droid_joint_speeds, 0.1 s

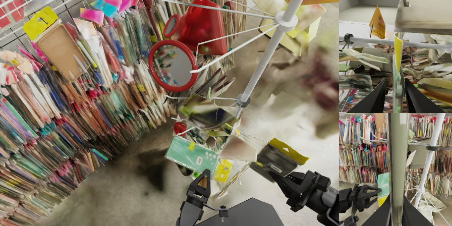R joints 37 20 8 -106 -7 13 -17, 222 -162 713, 87 47 -13, 47 -88 0, 10. L joints 6 4 -31 21 -79 63 28, 312 -32 552, 66 -75 5, -2 -9 -100, 28. Camera 186 153 1380, 41 -17 -90, -39 -92 0

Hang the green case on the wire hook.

[0.00, 0.00, 0.00, 0.00, 0.00, 0.00, 0.00, 1.00, -0.10, -0.06, -0.01, 0.36, -0.02, -0.29, -0.03, 0.89]
